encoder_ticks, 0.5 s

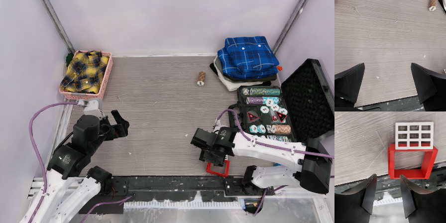R joints 63 70 45 -62 15 80, 94 -142 72, 25 -5 -97, -29 -95 -3, 40. L joints -28 29 46 -46 -13 -28, 190 231 226, 86 -19 -48, -4 -95 31, 89. Camera -179 21 955, 50 2 -87, 0 -100 -2
2761,2840,2565,1348,2216,2955,40,1734,2373,2567,1525,1900,1729,89

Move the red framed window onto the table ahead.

2762,2846,2561,1323,2216,2955,40,1734,2373,2567,1525,1900,1729,89
